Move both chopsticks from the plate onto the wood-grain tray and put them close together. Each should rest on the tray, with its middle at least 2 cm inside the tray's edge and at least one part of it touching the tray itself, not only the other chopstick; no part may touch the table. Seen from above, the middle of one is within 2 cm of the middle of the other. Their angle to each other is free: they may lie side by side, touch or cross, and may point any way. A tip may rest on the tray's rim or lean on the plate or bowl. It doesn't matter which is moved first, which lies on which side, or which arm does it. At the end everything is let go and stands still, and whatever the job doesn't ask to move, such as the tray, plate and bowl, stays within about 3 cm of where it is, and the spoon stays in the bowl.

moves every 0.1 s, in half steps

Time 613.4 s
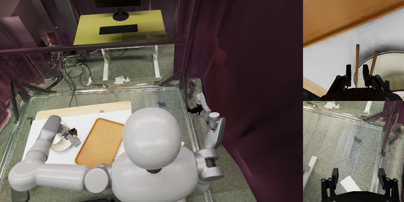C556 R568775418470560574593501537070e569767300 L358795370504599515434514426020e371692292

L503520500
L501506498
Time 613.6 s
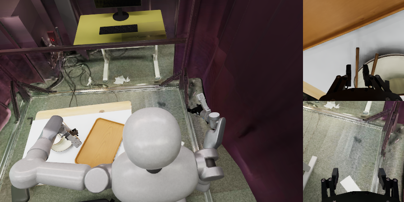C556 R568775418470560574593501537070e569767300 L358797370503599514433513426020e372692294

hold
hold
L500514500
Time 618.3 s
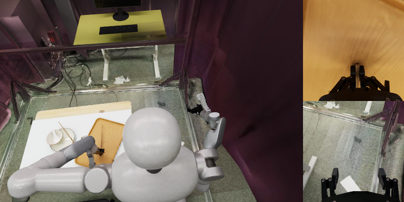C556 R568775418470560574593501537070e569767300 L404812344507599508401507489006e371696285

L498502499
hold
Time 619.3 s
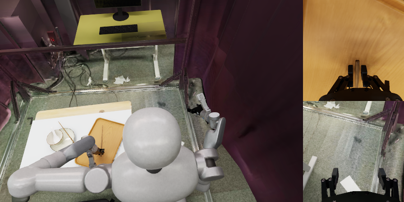C556 R568775418470560574593501537070e569767300 L404813344506599508401507489013e371696286

L500498500
L493484503
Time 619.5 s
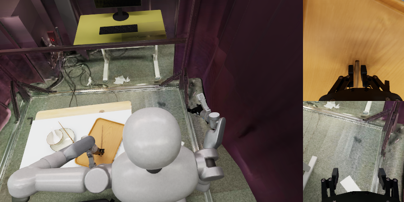C556 R568775418470560574593501537070e569767300 L404812343506600507401507489013e371696285

L484470508
L457462526510488500500
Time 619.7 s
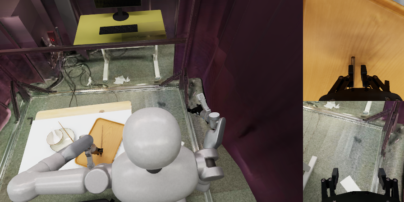C556 R568775418470560574593501537070e569767300 L401809344506600508401507488013e371699279

L435460537518476498500
L427468537520472497500
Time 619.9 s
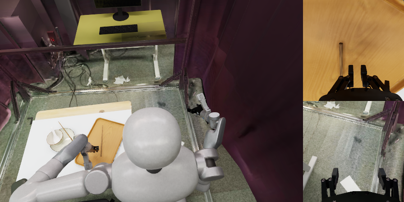C556 R568775418470560574593501537070e569767300 L394805347506599514402509480013e373704271

L430474536520472497500
L434478531520472497500
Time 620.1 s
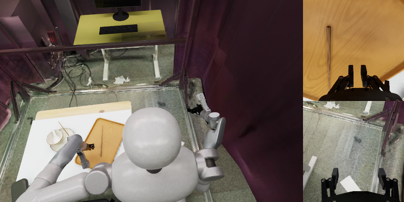C556 R568775418470560574593501537070e569767300 L387803351505597522405512471013e375708265

L436480528520472497500
L440482526518472498500
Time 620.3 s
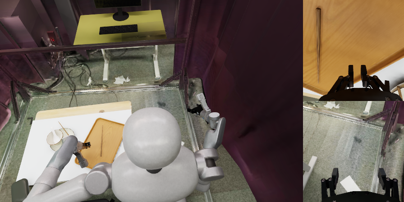C556 R568775418470560574593501537070e569767300 L382802353505596527407514465013e376710261

L440482526518472498500
L440484526518474498500
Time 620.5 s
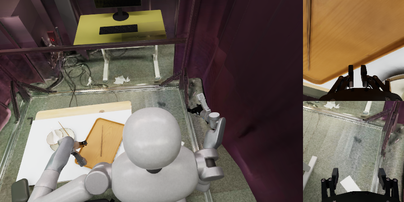C556 R568775418470560574593501537070e569767300 L375800356501594535412518455013e378713258

L438484525520474497500
L437484526520474497500
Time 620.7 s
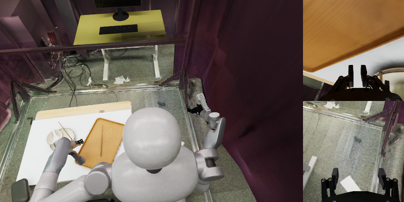C556 R568775418470560574593501537070e569767300 L370799358500592540416522450013e379714257

L434484527518472498500
L430486529517472497500
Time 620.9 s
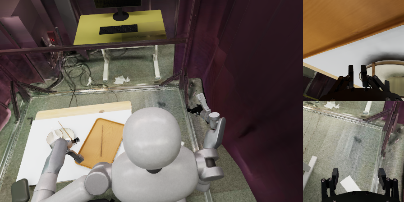C556 R568775418470560574593501537070e569767300 L361797362495588547423527442013e379716256

L425486530517474497500
L428492530516478499500
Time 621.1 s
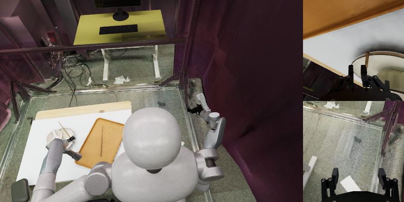C556 R568775418470560574593501537070e569767300 L354796364492585552429531437013e379717257

L432496530513482499500
L454504524506492499500
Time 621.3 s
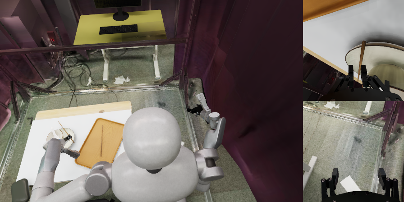C556 R568775418470560574593501537070e569767300 L348796367489583554433534434013e378716260

L473508518
L489504509
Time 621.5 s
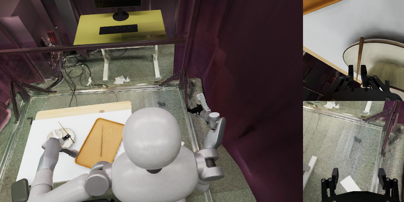C556 R568775418470560574593501537070e569767300 L345797368489583555433534434013e377715262

L495498504
hold
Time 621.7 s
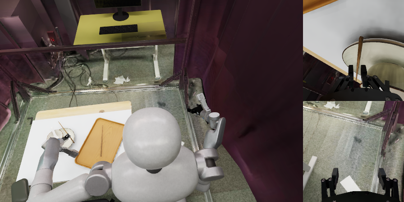C556 R568775418470560574593501537070e569767300 L345797368489583554433534434013e377715262

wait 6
L499512504
L499524509
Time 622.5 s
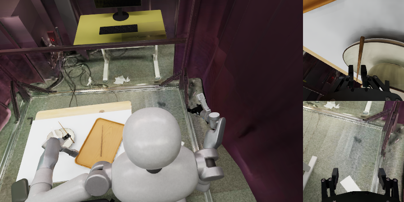C556 R568775418470560574593501537070e569767300 L345799369489583555433535434013e376714264

L497534510
L496536512
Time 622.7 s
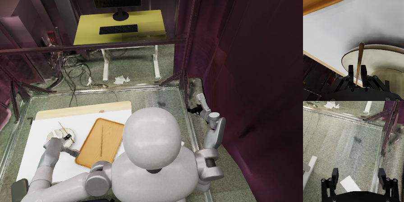C556 R568775418470560574593501537070e569767300 L345802370489583555433535434013e375712267

L496530509
L496522509
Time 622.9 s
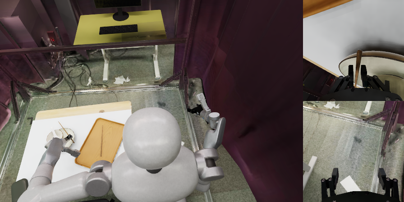C556 R568775418470560574593501537070e569767300 L345806371489583554433534434013e374711270

L497514508
L497508508
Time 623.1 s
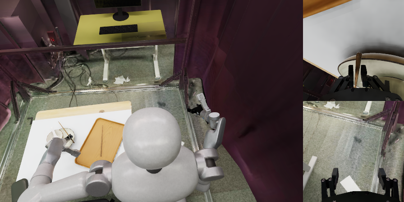C556 R568775418470560574593501537070e569767300 L344807372489583554433534434013e374712271

L500504503500500500487
L502502501500500500487
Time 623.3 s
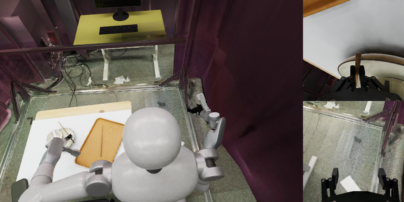C556 R568775418470560574593501537070e569767300 L344807372489583555433534434006e374713271

L501502498500500500494
L501502498500500500494
L501504498500500500494
L503486500
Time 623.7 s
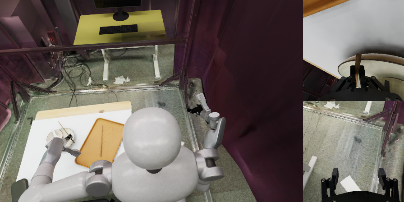C556 R568775418470560574593501537070e569767300 L344806372489583555433535434006e374712271

L503470500
L500440497
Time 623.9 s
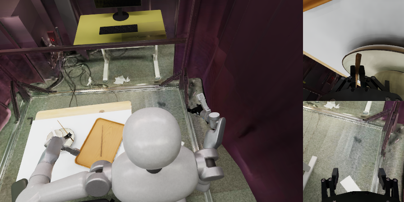C556 R568775418470560574593501537070e569767300 L344801373489583555433535435006e373709270

L501422491
L503434492
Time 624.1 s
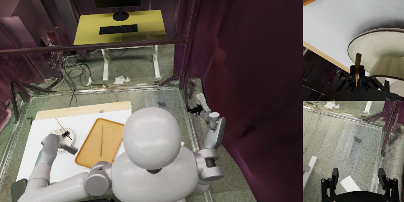C556 R568775418470560574593501537070e569767300 L344794373489583554432534435006e374709267

L501452496
L501476498
